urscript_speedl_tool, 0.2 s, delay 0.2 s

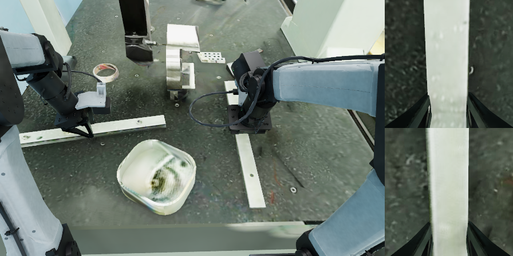R 153 498 409, -1 95 32, 100 -1 4, 38. L -265 515 415, 29 96 1, 19 -4 -98, 40. Camera 553, 3 77 64, 100 -4 0

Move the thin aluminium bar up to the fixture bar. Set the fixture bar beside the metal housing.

speedl(in_tool([0.000, 0.000, 0.000, 0.00, 0.00, 0.00]), a=5) # right
rq_move(255) # right
speedl(in_tool([0.094, -0.004, 0.034, -0.04, 0.00, 0.12]), a=5) # left
rq_move(255) # left
